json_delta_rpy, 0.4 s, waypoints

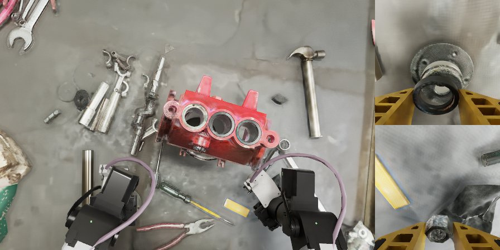R 215 -249 64, 2 0 -100, 60 -80 1, 23. L 222 129 65, -2 1 -100, -2 -100 -1, 39. Camera 349 9 808, 9 -8 -99, -2 -100 7

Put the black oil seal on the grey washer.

{"right": {"position": {"x": -27.5, "y": 7.0, "z": 0.9}, "rotation": {"roll": 0.1, "pitch": 1.7, "yaw": -0.2}, "grip": 0.09}, "left": {"position": {"x": -10.2, "y": -4.6, "z": -7.9}, "rotation": {"roll": -0.4, "pitch": -0.3, "yaw": 1.2}, "grip": 0.35}}
